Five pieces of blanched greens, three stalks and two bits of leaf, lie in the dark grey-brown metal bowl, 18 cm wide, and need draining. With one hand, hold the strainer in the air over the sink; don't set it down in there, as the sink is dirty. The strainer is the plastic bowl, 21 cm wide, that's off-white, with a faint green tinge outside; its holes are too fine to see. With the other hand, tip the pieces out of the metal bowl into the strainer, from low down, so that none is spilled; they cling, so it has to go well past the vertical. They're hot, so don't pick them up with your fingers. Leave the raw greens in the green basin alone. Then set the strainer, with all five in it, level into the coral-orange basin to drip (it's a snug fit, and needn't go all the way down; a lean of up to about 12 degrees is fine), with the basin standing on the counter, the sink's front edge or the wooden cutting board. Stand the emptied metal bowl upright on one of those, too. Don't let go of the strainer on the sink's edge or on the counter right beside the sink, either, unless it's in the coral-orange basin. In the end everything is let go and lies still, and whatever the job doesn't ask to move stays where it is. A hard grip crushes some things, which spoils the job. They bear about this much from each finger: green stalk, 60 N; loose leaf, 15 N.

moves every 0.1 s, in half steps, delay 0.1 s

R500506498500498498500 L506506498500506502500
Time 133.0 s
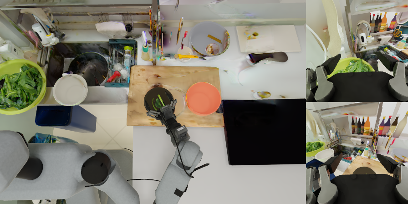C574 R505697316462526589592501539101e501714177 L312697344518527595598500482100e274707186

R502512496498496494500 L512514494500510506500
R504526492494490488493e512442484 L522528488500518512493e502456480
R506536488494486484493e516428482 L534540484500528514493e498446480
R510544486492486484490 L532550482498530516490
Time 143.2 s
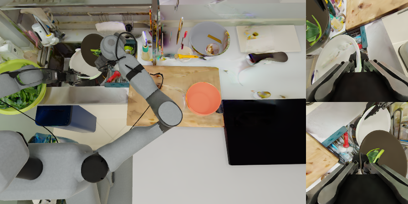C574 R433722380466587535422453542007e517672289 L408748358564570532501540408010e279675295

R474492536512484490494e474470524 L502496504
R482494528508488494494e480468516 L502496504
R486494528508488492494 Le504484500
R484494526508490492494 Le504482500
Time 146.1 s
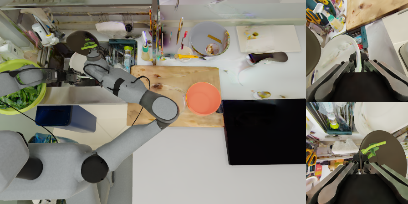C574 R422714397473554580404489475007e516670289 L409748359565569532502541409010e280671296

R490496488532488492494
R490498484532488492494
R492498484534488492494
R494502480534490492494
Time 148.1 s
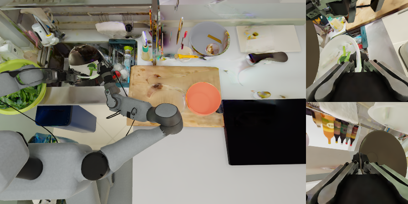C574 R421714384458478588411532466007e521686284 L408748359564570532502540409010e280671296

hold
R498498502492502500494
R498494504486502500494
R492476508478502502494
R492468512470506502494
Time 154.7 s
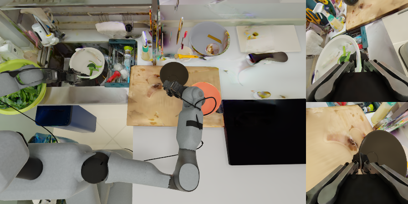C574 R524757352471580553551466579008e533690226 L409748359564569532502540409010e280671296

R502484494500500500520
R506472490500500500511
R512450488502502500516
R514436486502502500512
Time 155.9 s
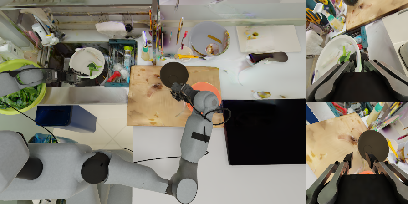C574 R535736337472580553560471575041e530695216 L409748359564569532502540409010e280671296

R546494448494514504500
R546494448494514504500
R544492450496514504500
R546492452498516504500e488480462
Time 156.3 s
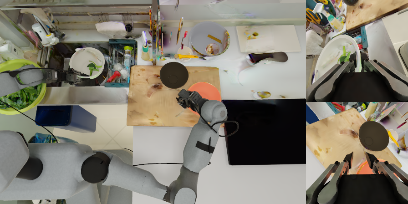C574 R543735326474582552567477570041e528693209 L409748359564569532502540409010e280671296

R546494450496516506500e488468462
R546496446494514504500
R546500448496512504500
R542502454498510502500
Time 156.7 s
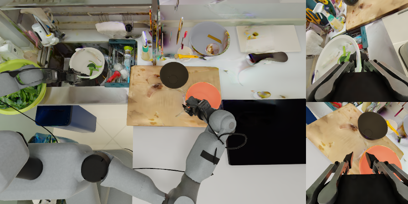C574 R552735315476582552574481564041e526689203 L409748359564569532502540409010e280671296

R528502470498506502500e492462478
R520504478e494452482
R524512472
R524510474
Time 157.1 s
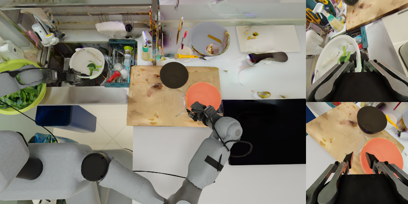C574 R556737309476582551576483563041e525685199 L409748359564569532502540409010e280671296

R518506482500504500500
R512506484e494478490
R510506488e496476492
R512506488
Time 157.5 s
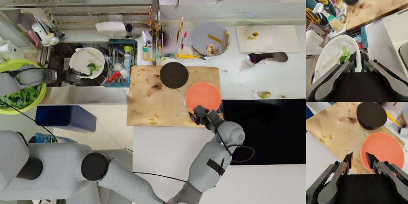C574 R559738306477582552577483562041e524683198 L409748359564569532502540409010e280671296

R510502490
R508502490
R508504490
R506504492
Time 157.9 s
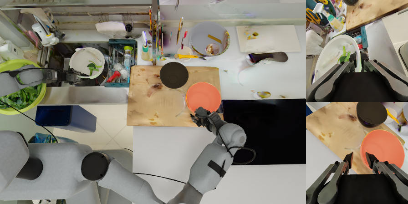C574 R560739305477582552577482562041e524682197 L409748359564569532502540409010e280671296

R504500496
hold
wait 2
R500508508
R498518516
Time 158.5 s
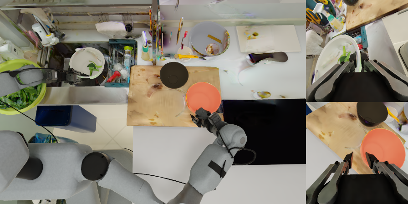C574 R561740304477582552577483561041e524682198 L409748359564569532502540409010e280671296

R492534528
R490538532500498498500
R490530522
R490524518
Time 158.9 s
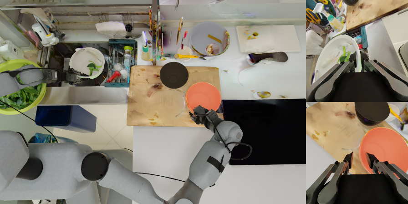C574 R560746310478583552577482562041e525683200 L409748359564569532502540409010e280671296

R490524516
R488522516
R492518512
R494514510
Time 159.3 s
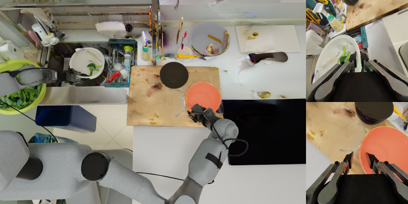C574 R559751312478583552577482562041e526683201 L409748359564569532502540409010e280671296

R494512508
R494510508
R494508508
R494508508
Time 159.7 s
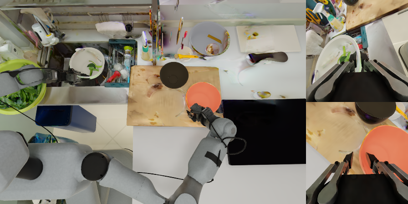C574 R558753313478583552577482562041e526683202 L409748359564569532502540409010e280671296

R494508508
R494506506
R496502504502500500460
R498500502502500500460
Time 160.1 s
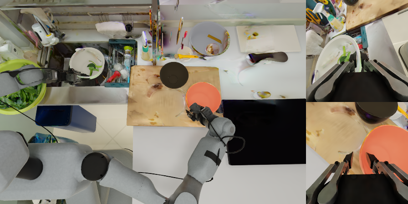C574 R558754315478583552577482561029e526683203 L409748359564569532502540409010e280671296

R498500500500498500471
R498500500500498500491
R500498502500500500495
R500498502500500500495
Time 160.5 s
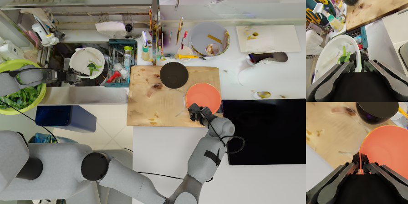C574 R557754314477583552576482562006e526683203 L409748359564569532502540409010e280671296

R500498502500500500495
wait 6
R500488500
R500478500
R492462490502498500495
R480454478500494500495
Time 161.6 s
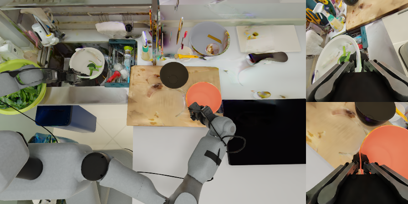C574 R556750314477582552576482562006e526683201 L409748359564569532502541409010e280671296

R466464464500490500495
R452478458502486500495
R446488450500486500495
R446488450500486500495
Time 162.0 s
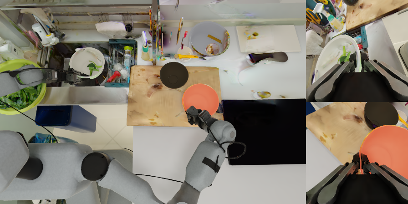C574 R549744306473582550571482568006e522683195 L409748359564569532502541409010e280671296

R444488454500484498495
R442490456500484498495
R434492464500480500495
R430496470500480500495e482480476
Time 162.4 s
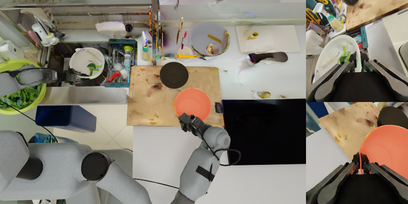C574 R537742297468583546563482576006e518682187 L409748359564569532502541409010e280671296

R428498480500480500495e486476482
R426502480500478500495
R424500484500478500495
R424500484500478500495
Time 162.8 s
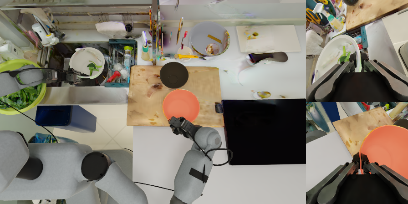C574 R523742294461583541551482584006e515680184 L409748359564569532502541409010e280671296

R424500488500478500495
R424502490500478500495
R424504500500478500495
R424508508500478500495e512492516
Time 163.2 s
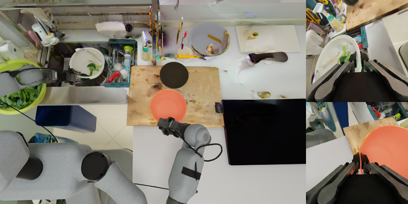C574 R508742293456583535538482591006e515679185 L409748359564569532502541409010e280671296

R428512522500480500495
R432516528500480502495
R436518534500482502495
R440520534498482500495
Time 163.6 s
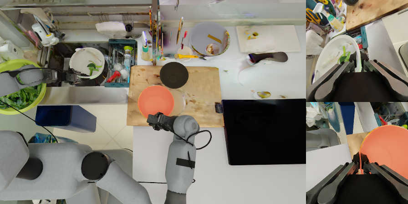C574 R495745300451582529525481595006e520679191 L409748359564569532502541409010e280671296

R462514518498488500495
R466512514500492500495
R466514518500492500495e516516532
R460514518498488502495e520518540
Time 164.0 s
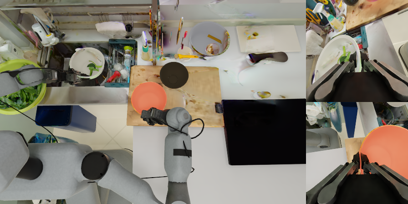C574 R487747305450583525518481597006e524680198 L409748359564569532502541409010e280671296

R476508512500492502495
R486512508
R488518506500498500495
R486518504
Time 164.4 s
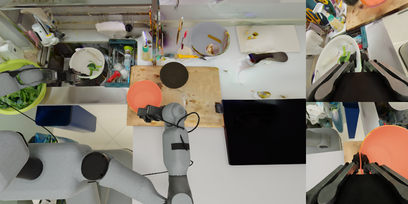C574 R484750308449582524515481597006e526682203 L409748359564569532502541409010e280671296

R488516502498496500495
R490514502
R492512500
R496512498e502512502
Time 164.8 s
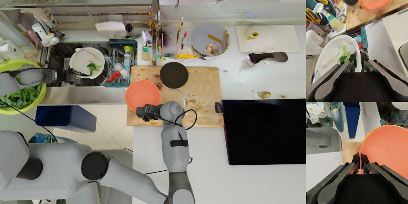C574 R482752309448583523513482597006e527682205 L409748359564569532502541409010e280671296

R496512498e500512502
R496512500
R498510500
R498506498
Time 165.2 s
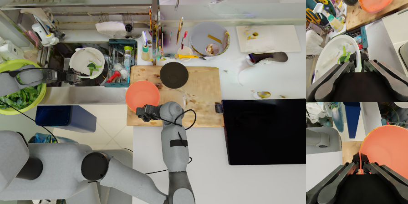C574 R482754309448583522513482598006e527683205 L409748359564569532502541409010e280671296

hold
hold
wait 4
R500500500500498500517 L506498492
R500500500500498500517 L514494486500502500491
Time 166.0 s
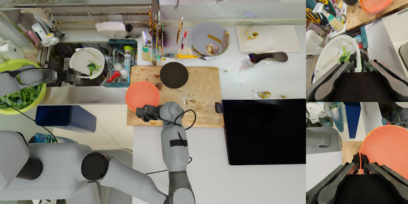C574 R482754309448583522512482598008e527683205 L409748359564569532502541409010e280670296

R500500498500500500517 L532484472500510500491
R500500498500500500508 L546476464502514500491
R504488496500500500507 L552472460502514500491
R510476496 L552474458500514500491
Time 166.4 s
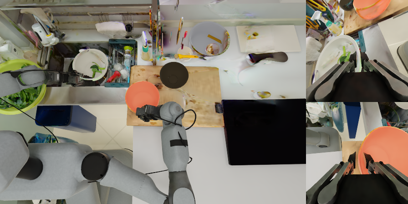C574 R482754308448583521512482598026e527683205 L416744352567569528495541409010e283669298

R518456498502500500513 L552474458500514500491
R524442498502500500512 L550472458502514498491e528472516
R522436500502502500511 L550472458502514498491e530470516
R520434502502502500505 L548476460500516502491
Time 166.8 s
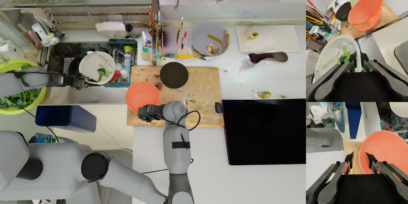C574 R485744307448582521512483598039e527684204 L426739344570568522487542410010e288665302

R526438504502506500500 L550478460500516502491
R536442510502512500500e496484492 L552472466502514500491
R548456512502516500500e494478488 L550472466500514500491
R560472512500520498500 L550472464500516500491
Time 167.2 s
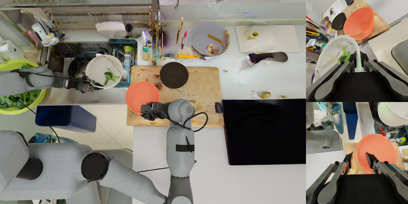C574 R492732308449582525518481597041e526683202 L436735335571569513476541412010e295661306

R564478512498524498500 L552474466502516498491
R564478514500524500500 L554478464500516498491
R564478514500522500500 L554484462500516500491
R564480512500524500500 L554488464500516500491e550482520
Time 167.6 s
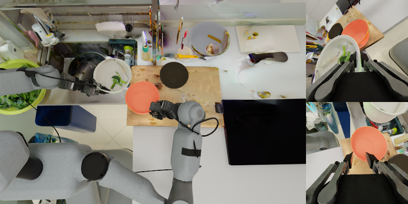C574 R504728310454582533533482593041e525682200 L446731327572569505467541415010e303659310

R564480512500524500500 L556492464500516500491
R566478514500524500500 L554498466502516500491
R566478514500522500500 L554502466500516500491
R564478512500522500500 L556502466500516500491
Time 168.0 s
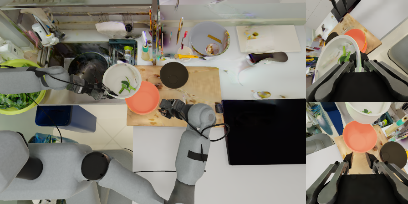C574 R517724312460582540548482586041e525681199 L457730319572569496457541420010e314657314

R550484510500518500500 L556502468500516500491
R534488508500512500500 L550500468500514500491
R520494504500508500500 L534500480500510500491
R510498502 L528500484500508500491e524518512
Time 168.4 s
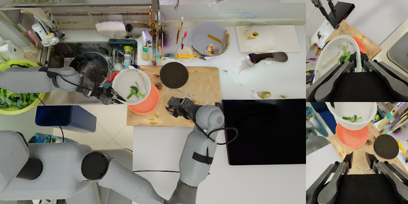C574 R525721313463582543556482581041e525680200 L466730312571569489448541425010e324657317

R504500500 L526500488500508500491e522522512
L526500484500506498491
L520500488500504498491
L516500490500504500491
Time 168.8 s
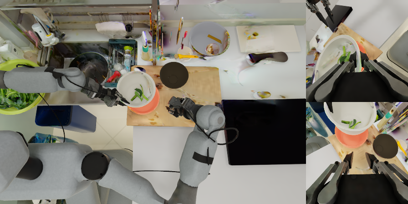C574 R525721313463582544556482581041e525680200 L471731309571569486446541427010e328659319

L512500494
L510500494500504500491
L510500494e508518506
L510500496e508520506
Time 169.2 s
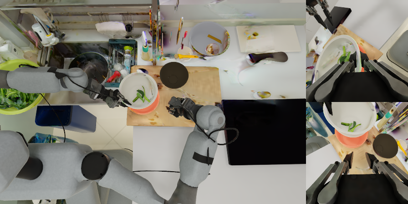C574 R525722313464582544557482581041e525680200 L473731308570569485444542429010e330660319

L512498494498502498491
L510498494
L506500496
hold
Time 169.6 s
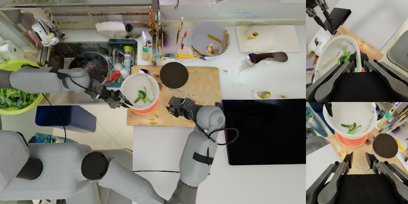C574 R525721313464582544557482580041e525680199 L474731307571569484443541429010e332662320

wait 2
L502512500500502500491
L504524500
L504540500500502500491
L502548500500504498491
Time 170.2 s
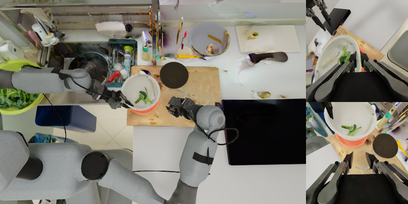C574 R525721313464582544557482580041e525680199 L475734307571568483443542430010e332665321

L500540500e502538508
L500534502e500536506
L502526500
L502520500
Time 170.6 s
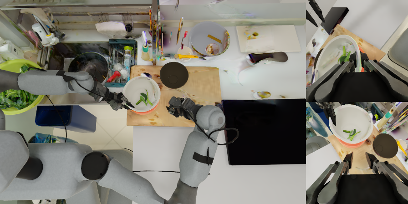C574 R525721313464582544557482580041e525680199 L475741307571568482442542430010e333670322

L500520498
L498518498
L498518500e498526502
L498518500e498530502
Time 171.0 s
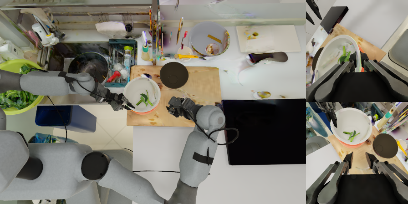C574 R525721313464582544557482580041e525680199 L475745307571568482442543431010e333673322

L500516498
L500508502
L500504502
hold
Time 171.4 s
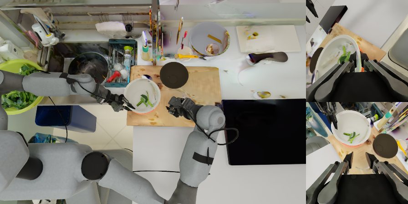C574 R525721313464582544557482580041e525680199 L476746307571568482442542431010e333676322

L498502502
L498502502
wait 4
L498502502500500500514
L498500502500500500513
L492488504500500500517
L486478502500500500510
L476456504500500500517e472492496
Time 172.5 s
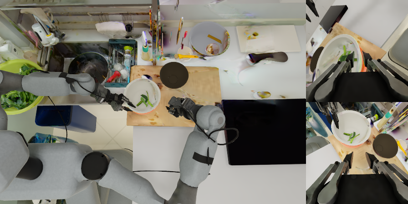C574 R525721313464582544557482580041e525680199 L474745308571568482442543430027e331675322

L470442504500500500513e466484494
L478430506500500498510
L484430502
L490442500
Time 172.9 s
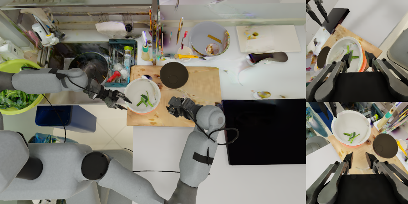C574 R525721313464582544557482580041e525680199 L469733309571568482442542430041e326671321

L492456500
L496478496
L500492496
L500500496
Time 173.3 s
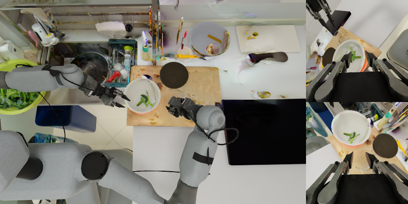C574 R525721313464582544557482580041e525680199 L468727310572567482443543430041e324668320

L498500496
L498500496
L500500496
hold
hold
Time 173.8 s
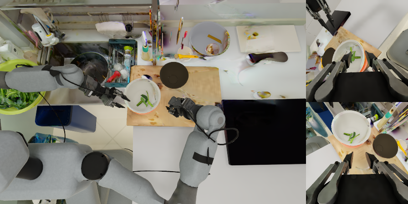C574 R525721313464582544557482580041e525680199 L468727309572567482442543430041e324668320

hold
hold
hold
hold
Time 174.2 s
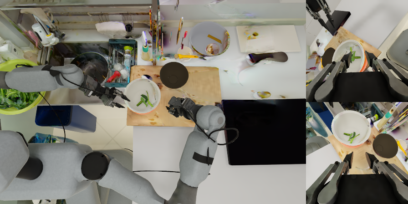C574 R525721313464582544557482580041e525680199 L468727309572568482442543430041e324668320

hold
hold
hold
hold
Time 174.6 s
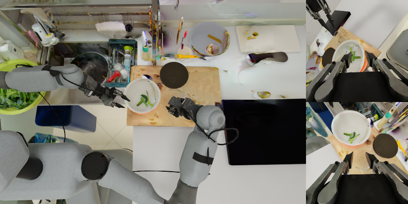C574 R525721313464582544557482580041e525680199 L468727309572568482442543430041e324668320

hold
hold
hold
hold
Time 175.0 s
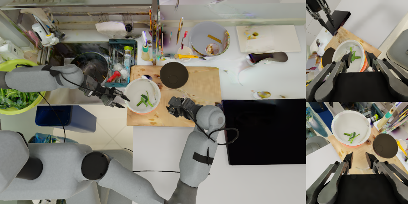C574 R525721313464582544557482580041e525680199 L468727309572568482442543430041e324668320

done
